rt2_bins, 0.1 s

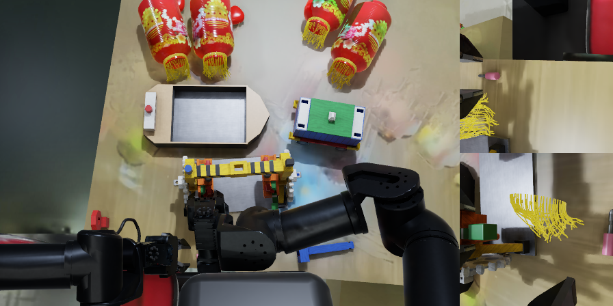R 309 74 112, 48 6 -87, -6 100 3, 36. L 177 127 84, 0 -38 -93, 100 -2 0, 32. Camera 155 20 1162, 24 0 -97, 0 -100 0

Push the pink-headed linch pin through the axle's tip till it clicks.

0 128 128 128 128 128 128 255 129 126 123 128 128 128 180
